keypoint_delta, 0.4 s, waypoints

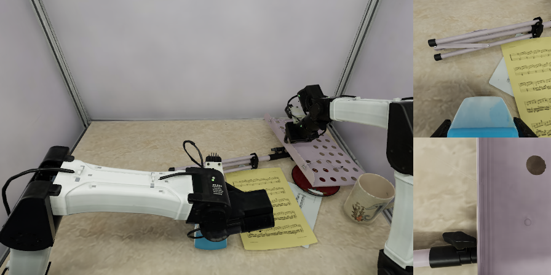R 297 561 661, -16 87 47, 98 7 20, 29. L 7 493 364, -3 63 77, 100 3 1, 53. Camera 666, -1 64 77, 100 1 0

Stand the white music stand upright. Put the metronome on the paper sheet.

R495503508496495509505495509 L495504500463504493545507495
